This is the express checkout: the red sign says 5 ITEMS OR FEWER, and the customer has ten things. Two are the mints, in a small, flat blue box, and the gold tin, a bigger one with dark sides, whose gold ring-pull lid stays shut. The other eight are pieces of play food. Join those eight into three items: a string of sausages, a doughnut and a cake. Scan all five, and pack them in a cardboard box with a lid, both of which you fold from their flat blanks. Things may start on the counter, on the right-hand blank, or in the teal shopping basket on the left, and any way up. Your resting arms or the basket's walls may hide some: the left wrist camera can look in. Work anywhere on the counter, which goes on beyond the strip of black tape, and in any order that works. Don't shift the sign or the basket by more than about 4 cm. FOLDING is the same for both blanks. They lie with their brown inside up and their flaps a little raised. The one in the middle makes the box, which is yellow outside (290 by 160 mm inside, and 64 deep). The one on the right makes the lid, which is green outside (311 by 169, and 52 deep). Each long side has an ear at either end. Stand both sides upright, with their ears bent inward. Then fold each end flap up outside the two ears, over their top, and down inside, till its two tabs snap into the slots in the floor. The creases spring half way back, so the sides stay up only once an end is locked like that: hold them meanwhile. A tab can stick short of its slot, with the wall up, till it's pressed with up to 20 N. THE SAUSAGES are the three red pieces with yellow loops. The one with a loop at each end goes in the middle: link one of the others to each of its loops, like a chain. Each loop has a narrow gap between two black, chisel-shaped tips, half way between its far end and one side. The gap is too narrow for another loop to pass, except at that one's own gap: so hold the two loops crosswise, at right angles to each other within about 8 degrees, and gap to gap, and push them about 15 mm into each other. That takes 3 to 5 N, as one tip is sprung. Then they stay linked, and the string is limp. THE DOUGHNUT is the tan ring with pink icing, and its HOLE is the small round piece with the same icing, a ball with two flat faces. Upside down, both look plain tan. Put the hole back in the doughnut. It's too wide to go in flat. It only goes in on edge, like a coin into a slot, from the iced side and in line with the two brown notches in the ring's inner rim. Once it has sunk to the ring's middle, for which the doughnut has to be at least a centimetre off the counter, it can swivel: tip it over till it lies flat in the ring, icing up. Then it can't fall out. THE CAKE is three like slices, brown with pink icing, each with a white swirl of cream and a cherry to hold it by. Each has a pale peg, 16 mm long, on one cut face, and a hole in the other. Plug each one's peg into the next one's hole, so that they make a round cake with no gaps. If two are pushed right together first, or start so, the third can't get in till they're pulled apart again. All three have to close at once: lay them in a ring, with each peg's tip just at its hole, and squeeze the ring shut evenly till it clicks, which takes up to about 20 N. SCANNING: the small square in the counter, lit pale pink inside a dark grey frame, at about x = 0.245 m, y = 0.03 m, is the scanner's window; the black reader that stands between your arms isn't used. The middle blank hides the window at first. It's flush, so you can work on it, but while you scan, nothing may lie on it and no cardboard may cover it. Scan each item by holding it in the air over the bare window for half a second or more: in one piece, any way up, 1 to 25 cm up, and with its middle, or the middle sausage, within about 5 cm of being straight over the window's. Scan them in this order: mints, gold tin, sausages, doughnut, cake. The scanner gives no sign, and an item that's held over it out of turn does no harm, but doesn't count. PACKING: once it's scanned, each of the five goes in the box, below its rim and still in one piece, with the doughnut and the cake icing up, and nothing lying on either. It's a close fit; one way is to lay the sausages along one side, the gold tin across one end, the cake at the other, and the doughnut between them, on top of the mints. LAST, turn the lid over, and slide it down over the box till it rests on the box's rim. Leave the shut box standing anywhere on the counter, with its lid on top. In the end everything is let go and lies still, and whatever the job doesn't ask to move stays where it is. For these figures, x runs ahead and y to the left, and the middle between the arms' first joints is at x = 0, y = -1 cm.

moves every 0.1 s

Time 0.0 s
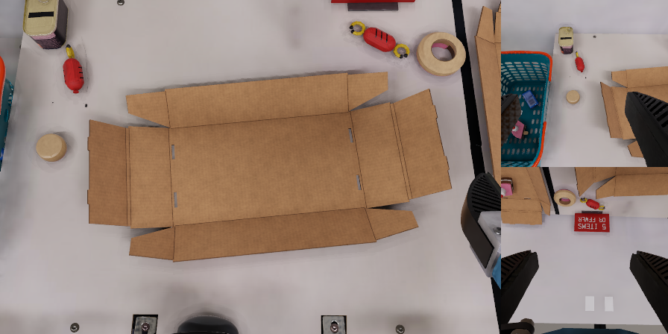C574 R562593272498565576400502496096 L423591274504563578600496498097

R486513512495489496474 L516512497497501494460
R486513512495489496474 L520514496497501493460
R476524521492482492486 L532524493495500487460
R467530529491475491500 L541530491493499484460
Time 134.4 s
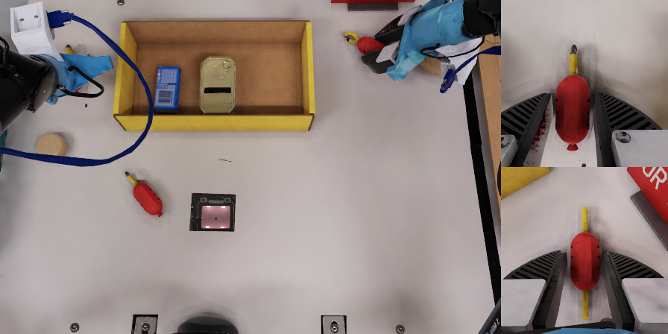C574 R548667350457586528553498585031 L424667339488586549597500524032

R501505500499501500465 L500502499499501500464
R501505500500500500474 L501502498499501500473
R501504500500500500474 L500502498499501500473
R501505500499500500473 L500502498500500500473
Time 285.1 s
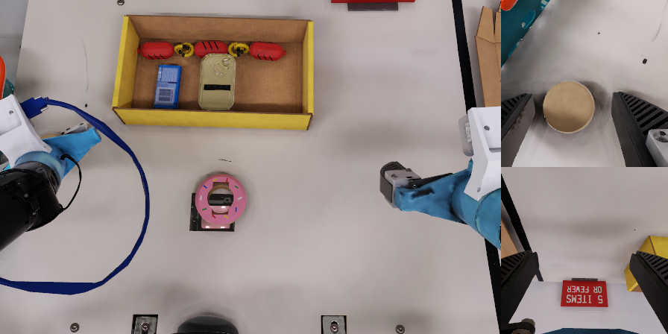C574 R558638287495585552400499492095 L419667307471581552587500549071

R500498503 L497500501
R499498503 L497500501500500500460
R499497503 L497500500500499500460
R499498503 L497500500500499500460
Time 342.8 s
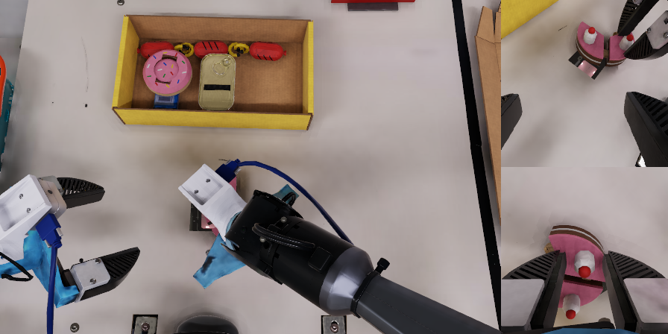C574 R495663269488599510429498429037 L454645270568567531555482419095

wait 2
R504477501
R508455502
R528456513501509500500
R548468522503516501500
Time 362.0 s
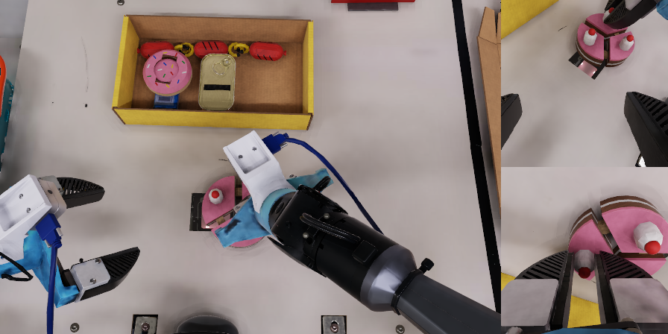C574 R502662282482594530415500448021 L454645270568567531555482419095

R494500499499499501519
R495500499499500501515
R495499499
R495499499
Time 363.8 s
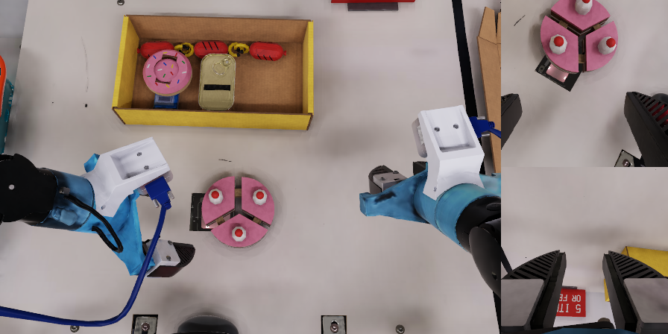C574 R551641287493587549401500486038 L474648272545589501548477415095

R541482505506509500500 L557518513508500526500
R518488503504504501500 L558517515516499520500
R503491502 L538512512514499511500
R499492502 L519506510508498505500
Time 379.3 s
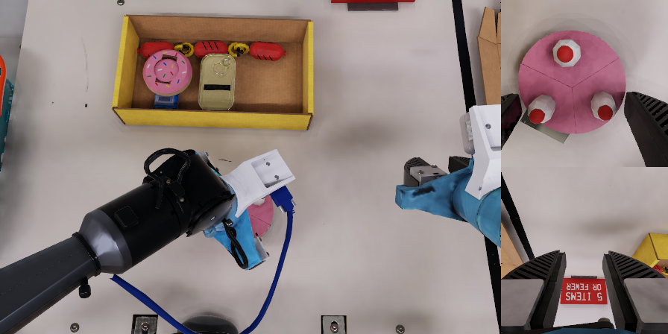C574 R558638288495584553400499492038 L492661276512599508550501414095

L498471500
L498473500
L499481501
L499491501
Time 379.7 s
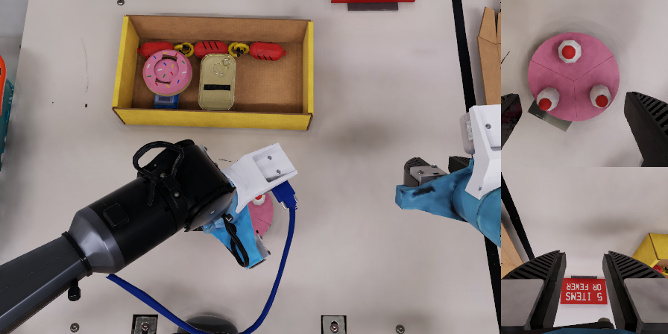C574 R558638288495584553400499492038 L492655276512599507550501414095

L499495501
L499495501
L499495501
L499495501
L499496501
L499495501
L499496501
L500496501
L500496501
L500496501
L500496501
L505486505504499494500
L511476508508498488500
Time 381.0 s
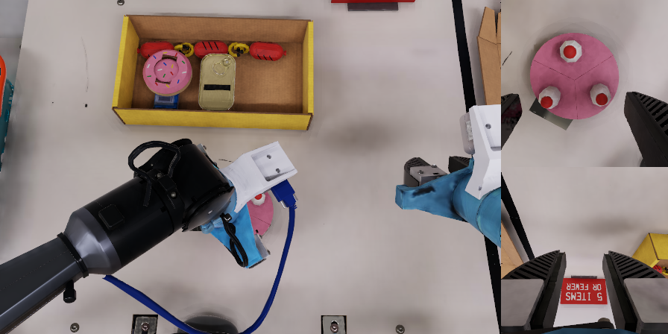C574 R558638288495584553400499492038 L492653276514599509551501414095

L521479514513497479460
L529488518516496474460
L528504517514496476464
L525514516513497479482
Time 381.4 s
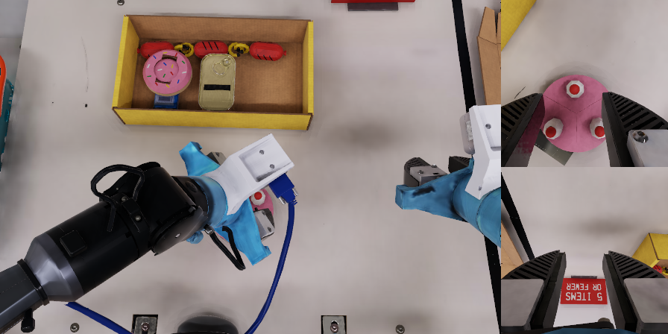C574 R558638288495584553400499492038 L500651281536590524554501416049

L516511510508498487493
L508504507505499493500
L504509503502500497500
L501520501
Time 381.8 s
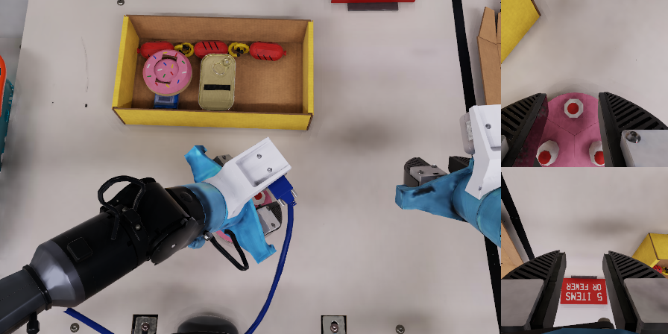C574 R558638288495584553400499492038 L503653282544585530555501417045

L500526500
L500529501
L500520501
L500511501
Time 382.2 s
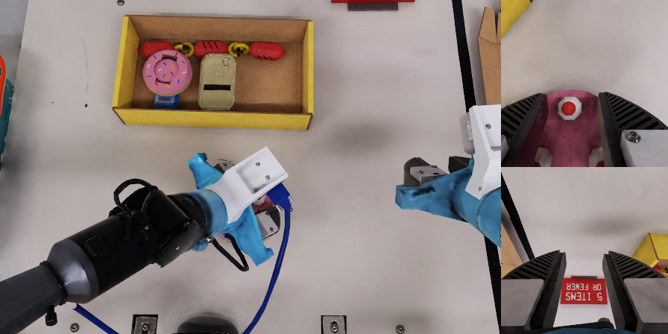C574 R558638288495584553400499492038 L503660282544585529555500417045

L500506501
L500505501
L500505501500500500460
L499505501500500500460
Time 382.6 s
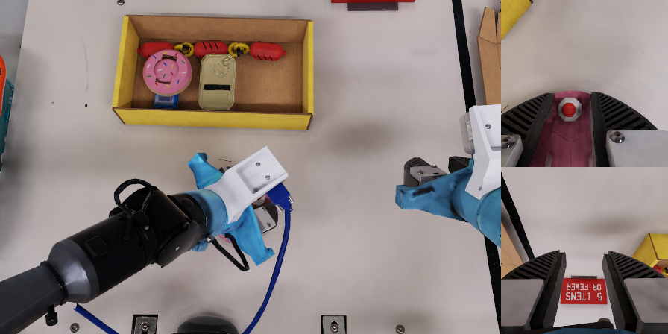C574 R558638288495584553400499492038 L503660282544585530555500417025

L499505501500500500469
L499506500500500500481
L499506500500499500481
L499506500500499500481
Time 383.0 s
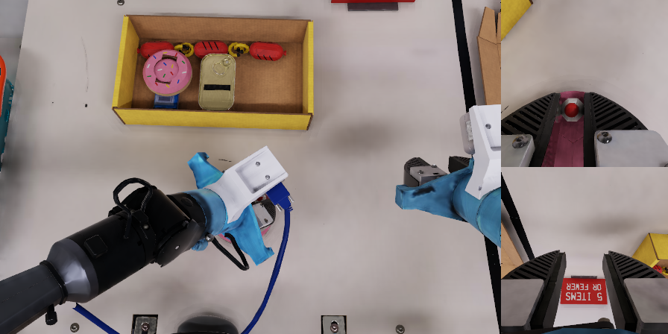C574 R558638288495584553400499492038 L503660282545585529555500416020

L493484502500501500490
L486462503500502501490
L472449506501505501490
L465440511502507499490
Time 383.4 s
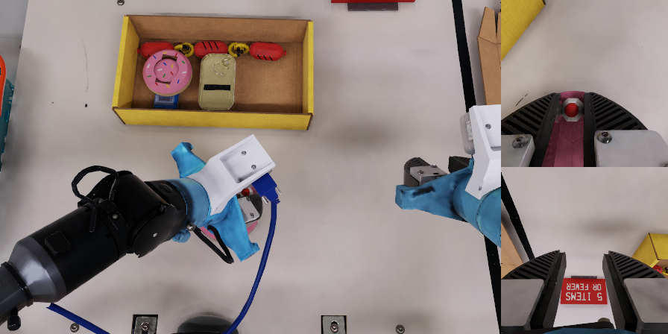C574 R558638288495584553400499492038 L496650283543586527553500415020

L474459510503506498490
L488478504502504499490
L499492500
L502495500
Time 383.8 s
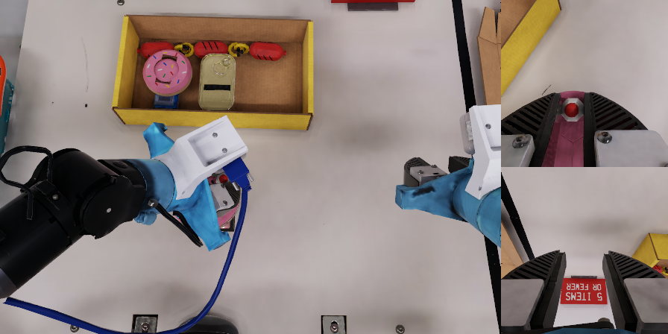C574 R558638288495584553400499492038 L491644285544586526550500413020

L503494501
L503494502
L503494502
L503494502
L503494502
L503493502
L503494502
L503495501
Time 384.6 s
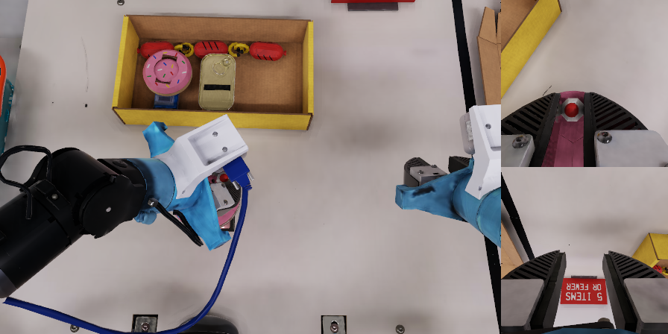C574 R558638288495584553400499492038 L491643285545586526550501413020

L502496501
L502496500
L502496500
L502496500
L502497501
L502497500
L502497500
L502497500
L502497501
L502498500
L502498500
L502498500
L502498500
L502498500
L502498500
L502498500
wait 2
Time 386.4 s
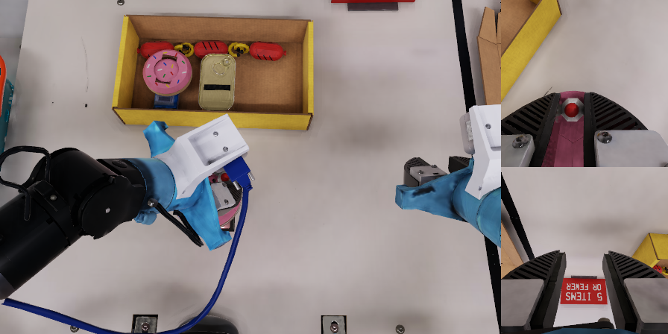C574 R558638288495584553400499492038 L491642285545585527550501413020

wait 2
L505492515499496500490
L509484529498491500490
L513488545497484501490
L512499554496479503490
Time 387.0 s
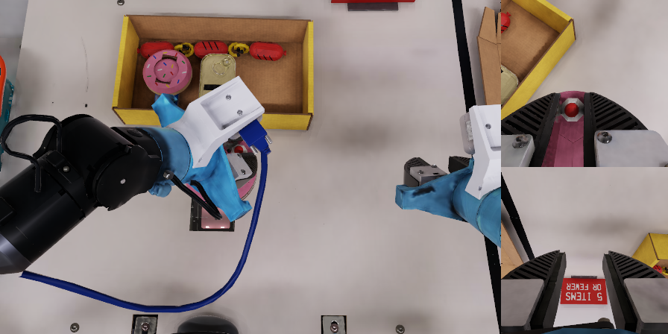C574 R558638288495584553400499492038 L497635295545584531558500418020

L511508558495476504490
L511511559496475504490
L511510559497473503490
L511508560499472501490
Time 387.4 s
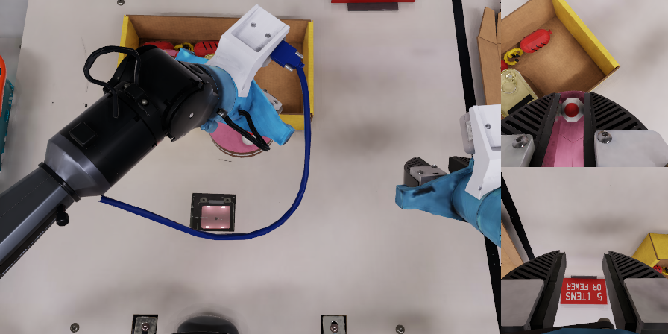C574 R558638288495584553400499492038 L503636316533585540578499438020

L512507559500470500490
L512507559501469499490
L509514549500473500490
L506522540498477502490
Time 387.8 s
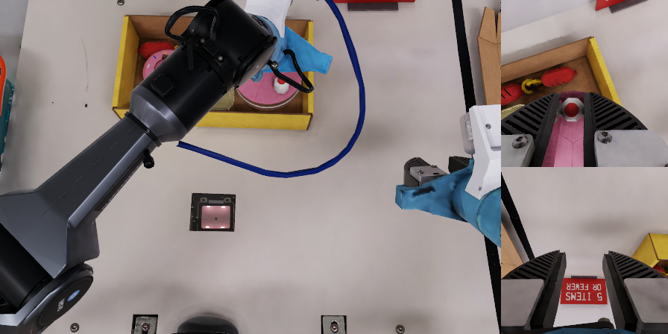C574 R558638288495584553400499492038 L510637335522584551594497465020

L500521523497486503490
L496516509498492504490
L494510502499496503490
L495505502500498502490
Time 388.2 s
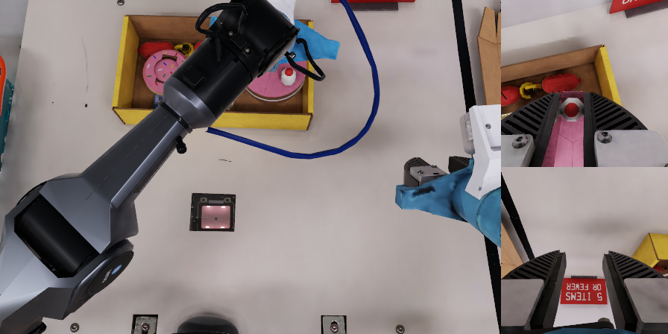C574 R558638288495584553400499492038 L510641339516585550596497473020

L495504502
L495504502
L495504502
L495504502
L495504502
L495504502
L496504502
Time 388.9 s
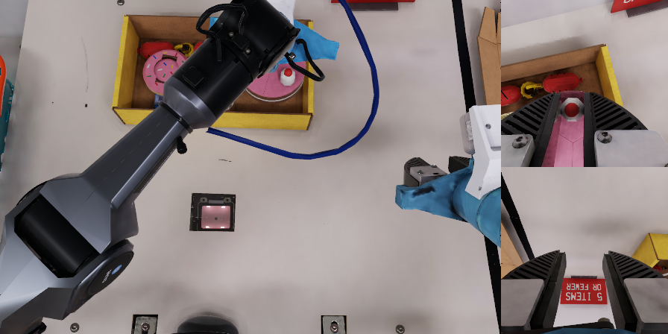C574 R558638288495584553400499492038 L510642339515585550596498474020

L497503502
L497502502
L497503502
L497503502
L497503502
L497503502
L497502501
L497502501
L497503502
L497502502
L497502502
L498505503
L499507504
L499509504
L499512504
L499513503
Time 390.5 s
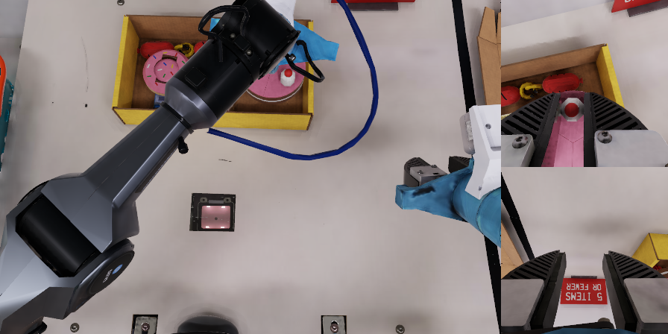C574 R558638288495584553400499492038 L510643339515585550596498474020

L499515502
L499514501
L500513500
L501511500
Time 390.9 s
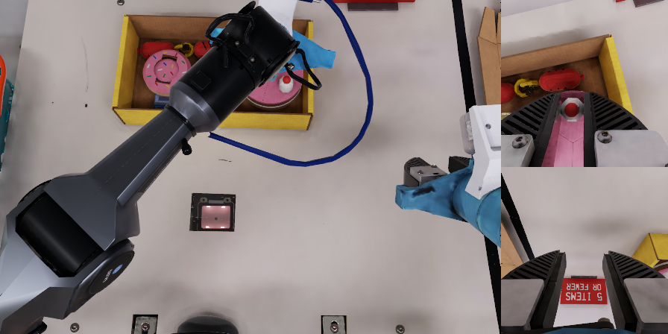C574 R558638288495584553400499492038 L510649339514586550597499474020

L502509499
L502510499
L501512500
L501514501
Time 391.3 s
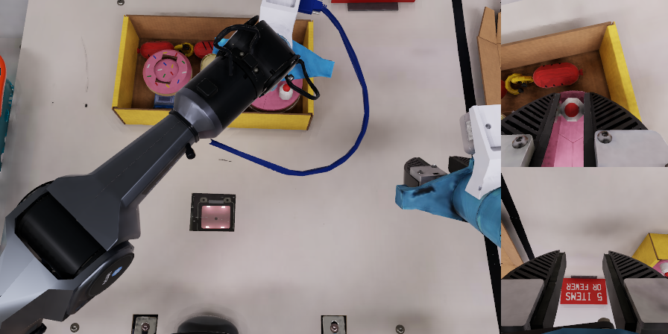C574 R558638288495584553400499492038 L510654338514586549597499474020

L501515502
L501515502
L501516502
L501511502
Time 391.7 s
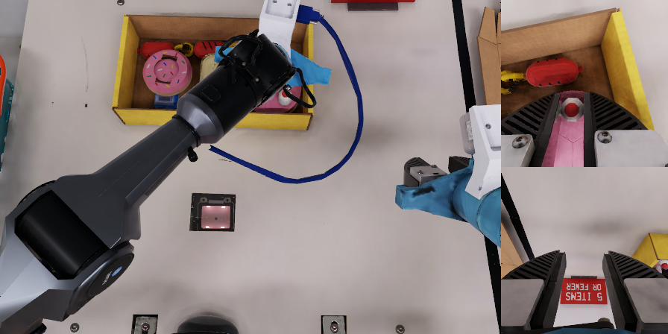C574 R558638288495584553400499492038 L510659338514585550597499475020

L500506501
L500503501
L500503501
L499503500
L499503500
L499503500
L499503500
L499503500
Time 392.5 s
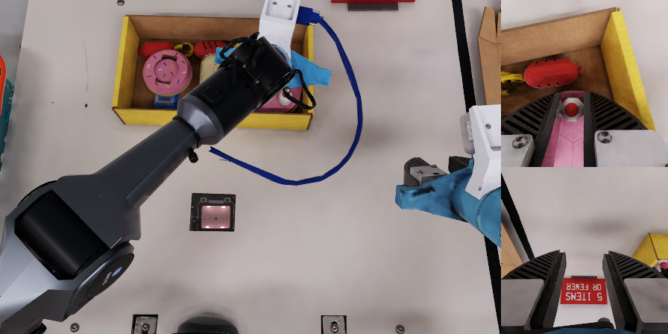C574 R558638288495584553400499492038 L510659338515585551597499474020

L499503500
L499503500
L499503500
L499502500
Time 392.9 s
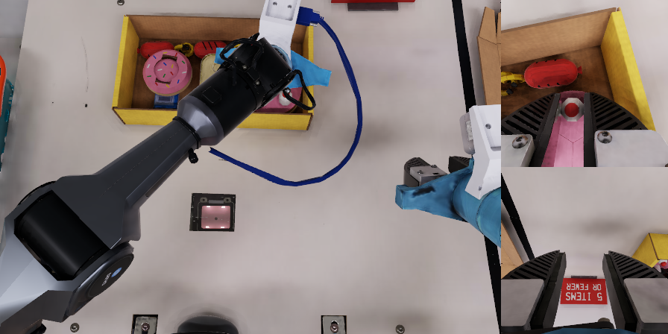C574 R558638288495584553400499492038 L510659338515585551597499474020

L499502500
L499502500
R514509513493503492494 L499502500499501500514
R529517527487505485494 L500502500499501500513
R540523536483508479500 L499492500499501500510
R545527537482508475500 L499482499
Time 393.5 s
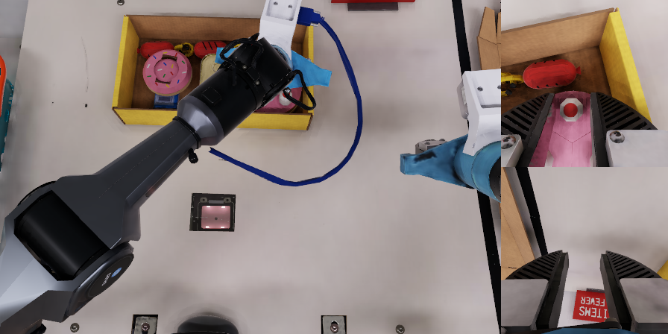C574 R567642297511590541401514496032 L511658338515585551596499474031

R546526537484509474500 L498473499
R546525537486509473500 L498468499
R546524537488508472500 L496455496501500499540
R546523537490507471500 L494444493502500498540
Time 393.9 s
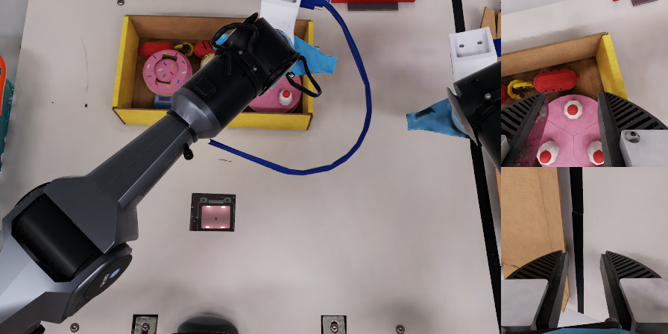C574 R581651310540588525409542500032 L511648339516584552596498474054

R542524533493506473500 L486446478502496498540
R537526530495505475500 L480453463502492497532
R524517517498503483500 L475464451501490498519
R513507508499501490500 L474471448501489498507
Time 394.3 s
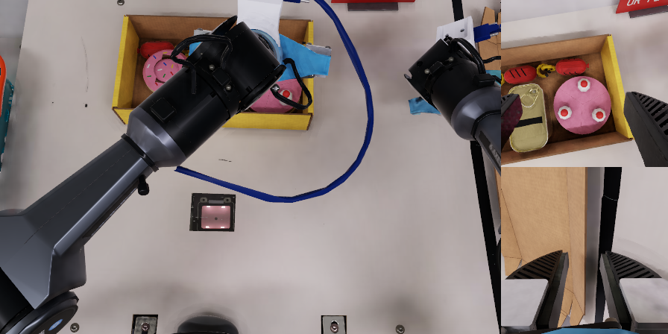C574 R592659319560578518421561500032 L504632327513582555598496481094

R505499502500501496500 L473476448502489498500
R502497500 L473477448503488498500
R502499499 L479499460501490499500
R502500498 L484520472499493501500
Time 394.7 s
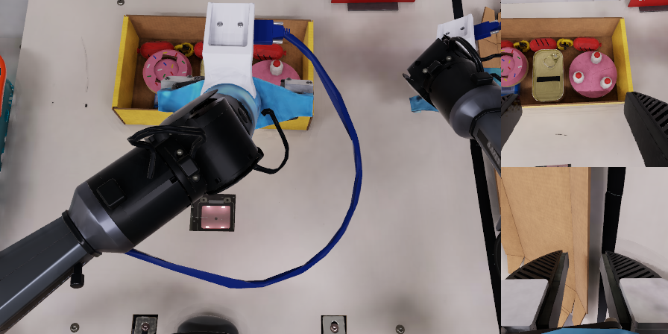C574 R592659320561577519421562501032 L497627312509581559600495493095

R501500498 L490539485498496503500
R501500498 L496547494498498503500
R501500498 L500547499498499502500
R501500498 L501549501498499502500
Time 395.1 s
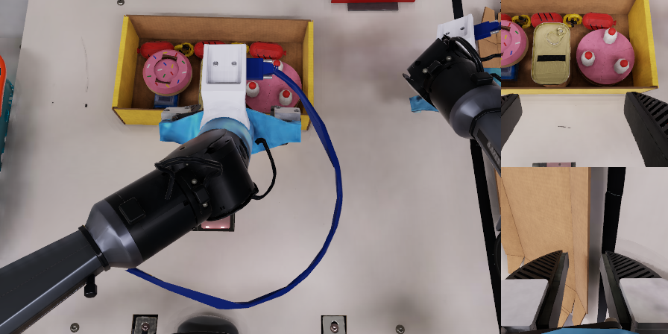C574 R592659320561577519421562501032 L495641309506582557600496496095

R501500498 L501552501497499503500
R502500498 L500553501497499504500
L499553501497499504500
L498552501497499504500
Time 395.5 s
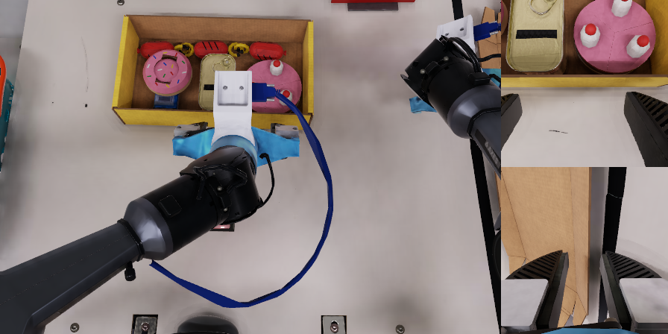C574 R592659319562577518422563501032 L495657309503583555600499496095

L498536501498499503500
L497519501
L497507501
L497504501
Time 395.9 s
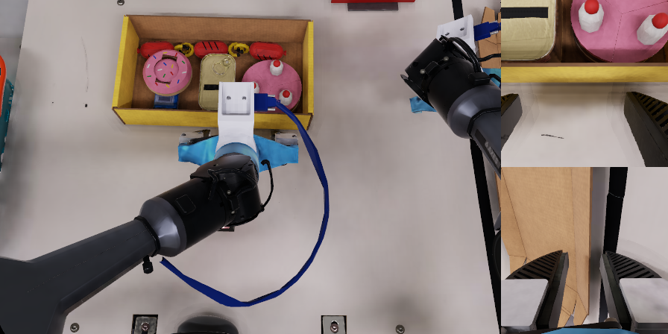C574 R592658320562576518422563501032 L495663309503584554600499496095

L496504501
L496504501
L496504501
L496504501
L496504501
L497504500
L497503500
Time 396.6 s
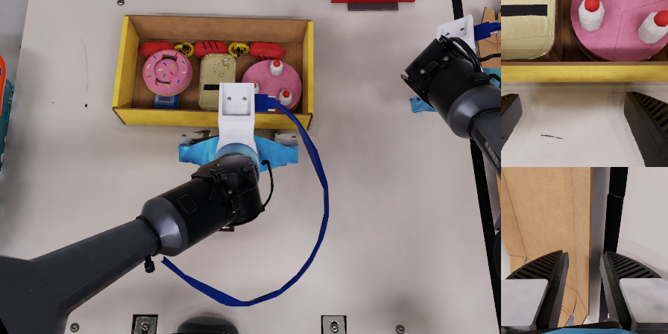C574 R592658320562576518422563501032 L495664309502584554600500496095

L497502500
L497501500
L498501500
L498501500
L497501500
L497500500
L498500500
L498500500
L498501500
L497500500
R504505502 L494500511
R508509503 L491500522
R511513505 L486499529
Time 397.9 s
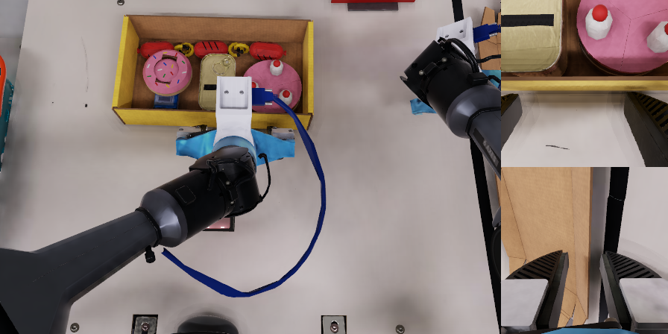C574 R593660319563576517423564500032 L493664312501584554600501496095

R513515506 L483499530
R513516508 L481498530500499499500
R513516508 L479497532
R508511507 L479496532501498499500
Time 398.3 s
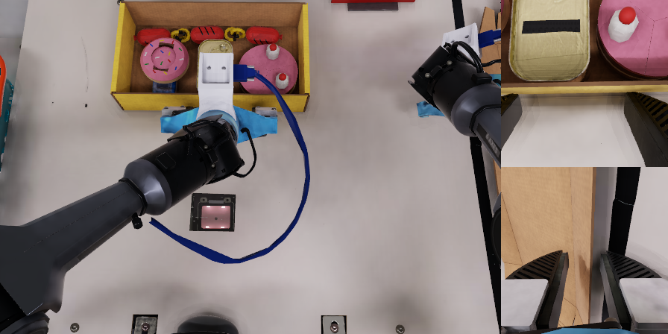C574 R598665320563576517423564500032 L487665321500585553600501497095

R504506506 L480496532
R501504504 L480496532
R500504503 L480496533501498499500
R500504503501499501494 L487496524
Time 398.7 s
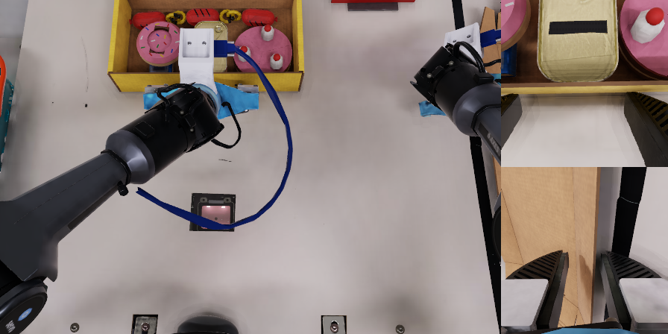C574 R598665321563575517423564500031 L481665330499585553600502499095

R500504503501499501494 L493496514
R500504503501499501488 L498497507
R499503504501499502488 L501497505
R499502504501499502488 L501497505
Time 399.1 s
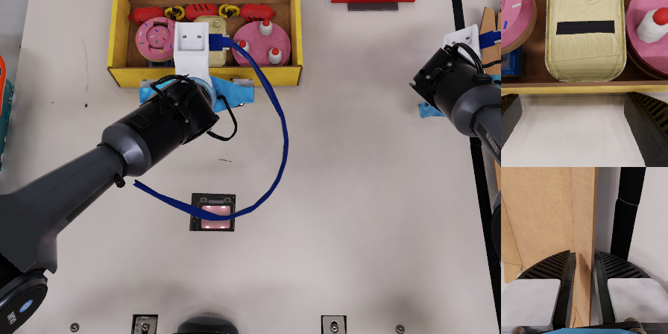C574 R599666321564575517424565500015 L479665331499585553600502499095

R499501504501499501491 L500497505
R500501503501500501492 L501497505
R500501503502500502494 L501497505
R499501504502499502495 L501497505
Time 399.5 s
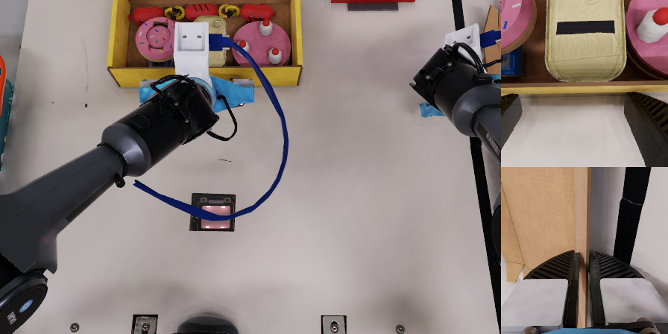C574 R599665321565574517425566500007 L479665331499585553600502499095

R498503504501499503495 L501497505
R497505503501500503495 L501497505
R496506503501500503500 L500497504
R493509503501499504500 L500497503
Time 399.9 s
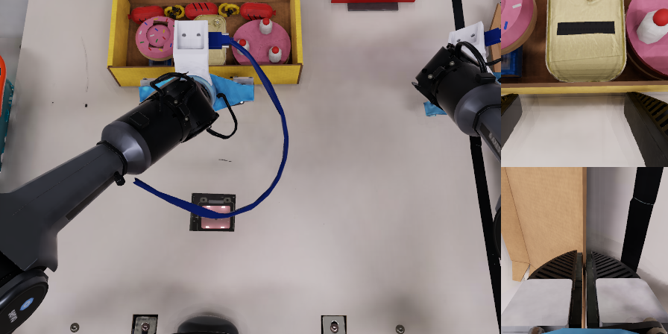C574 R601663321566573517426567500002 L479665332499585553600501500095

R493509503501499505500 L500498502
R493509503501500505500 L500498502
R494502485500494514504 L500498502
R496495467500488524500 L501498502
